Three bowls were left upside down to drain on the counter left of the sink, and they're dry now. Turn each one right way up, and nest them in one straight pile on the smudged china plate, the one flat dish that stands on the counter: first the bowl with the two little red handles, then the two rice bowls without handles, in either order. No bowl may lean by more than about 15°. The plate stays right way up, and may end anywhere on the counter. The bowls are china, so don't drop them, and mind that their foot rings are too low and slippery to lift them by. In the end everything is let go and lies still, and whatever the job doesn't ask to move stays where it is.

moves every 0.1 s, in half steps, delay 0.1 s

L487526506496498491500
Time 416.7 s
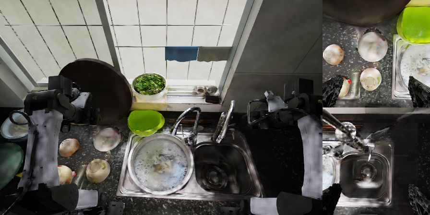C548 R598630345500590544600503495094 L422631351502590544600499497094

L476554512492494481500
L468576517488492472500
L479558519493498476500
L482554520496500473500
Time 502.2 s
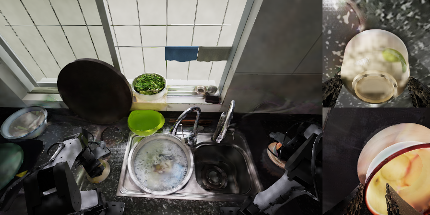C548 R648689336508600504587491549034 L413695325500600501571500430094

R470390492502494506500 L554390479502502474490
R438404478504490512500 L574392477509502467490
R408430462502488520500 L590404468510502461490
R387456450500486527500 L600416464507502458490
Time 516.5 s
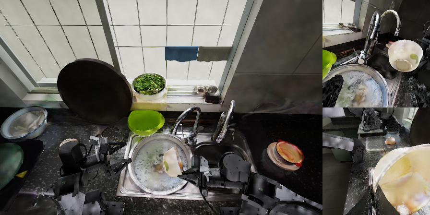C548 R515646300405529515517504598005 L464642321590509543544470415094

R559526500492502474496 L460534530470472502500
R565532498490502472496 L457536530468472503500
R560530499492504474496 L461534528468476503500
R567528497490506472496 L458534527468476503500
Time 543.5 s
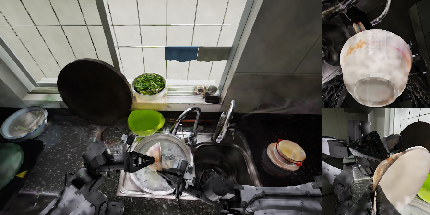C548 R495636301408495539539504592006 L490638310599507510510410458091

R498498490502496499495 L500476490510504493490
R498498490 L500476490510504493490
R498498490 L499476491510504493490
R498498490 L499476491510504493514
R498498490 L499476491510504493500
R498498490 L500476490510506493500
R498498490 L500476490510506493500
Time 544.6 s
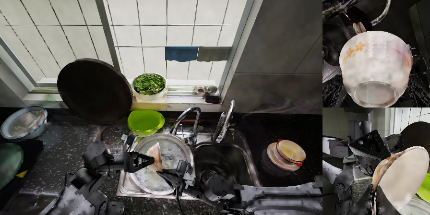C548 R495637300408495538538503592006 L490638310599506510510410458094

R562466501503494508495 L448478488507496495500
R557476511502494499495 L456484497502486499500
R543504516499494484495 L466496511496478501500
R539542514495490465495 L469502529493468500500
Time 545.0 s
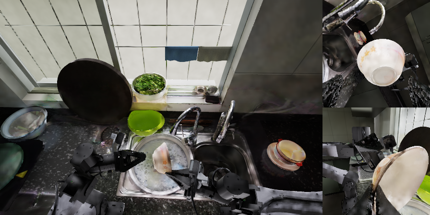C548 R504633299405493532532503595006 L482634312598502520511412454094

R541558510495488457495 L464500540493458500500
R547562508494490453495 L467496540494458499500
R553554509495490455495 L470496538496462501500
R542528507497492468495 L479498529496470501500
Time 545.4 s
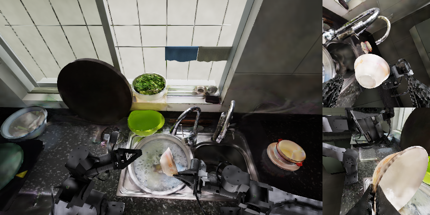C548 R511645300405518526527502596006 L479633316593503535519412457094

R549522510498496470495 L482500523496476501500
R557524511497500468495 L484498519497480500500
R556514514500502473495 L485496513499484498500
R565512516499506471495 L490494510500490497500
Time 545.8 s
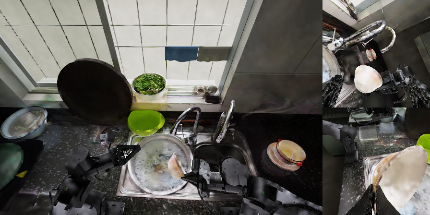C548 R519654301410538523526504596006 L477633320589505546525411461094

R571514514498506470495 L493492507503494498500
R569508515499506471495 L496492505
R574510514498508470495 L496492505
R578514511496508466495 L496492505
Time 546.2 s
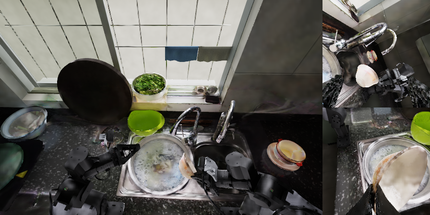C548 R529660304419553525532504595006 L476633321588505547525411462094

R567508509498506470495 L496492505
R573506507499508467495 L496492505
R581502507500510466495 L496492505
R572500508500510468495 L496492505
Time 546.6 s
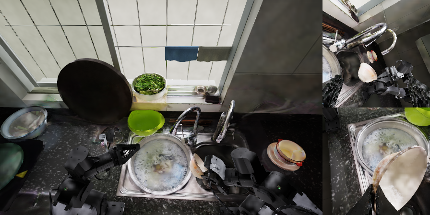C548 R540662306430566527538502592006 L476633321588505547525411462094

R577500509497512465495 L496492505
R586502508495512462495 L498492504
R583500510496512463495 L498494501
R588498507497512461495 L498494501
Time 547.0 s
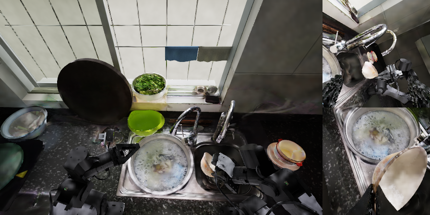C548 R551663308443576531547499588006 L476633321587504548525411461094

R592496502493510459495
R587494502491510460495
R593490503490510458495
R596492501487508458495
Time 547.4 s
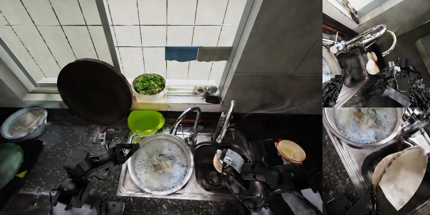C548 R563662310459585533554493584006 L476633321587504549525411461094

R598490500487508458495
R599488506488508459495
R599488509488506462495
R602486514488508462495
